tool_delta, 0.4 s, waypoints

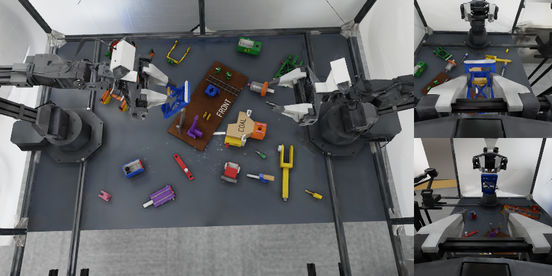R 163 648 314, -100 -6 -6, -6 0 100, 62. L -98 622 315, 92 40 -1, 1 -5 -100, 34. Camera 968, -1 95 30, 100 1 0

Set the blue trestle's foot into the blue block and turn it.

R500500500500500500500 L516498496501505500466
